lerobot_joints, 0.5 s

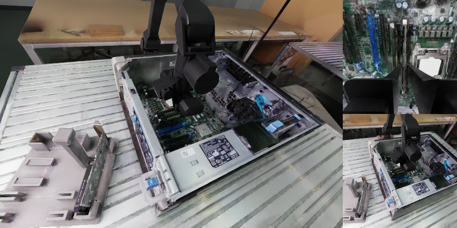R joints 27 117 92 -64 0 85, 348 178 64, 0 0 -100, -85 -53 -1, 12. Camera 678 157 398, -66 2 -75, -13 98 14
{"j1.pos": 27.0, "j2.pos": 117.4, "j3.pos": 92.3, "j4.pos": -64.5, "j5.pos": 0.0, "j6.pos": 84.9, "grip.pos": 13}

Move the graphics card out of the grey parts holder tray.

{"j1.pos": 26.5, "j2.pos": 117.4, "j3.pos": 104.7, "j4.pos": -76.8, "j5.pos": 0.3, "j6.pos": 73.7, "grip.pos": 13}
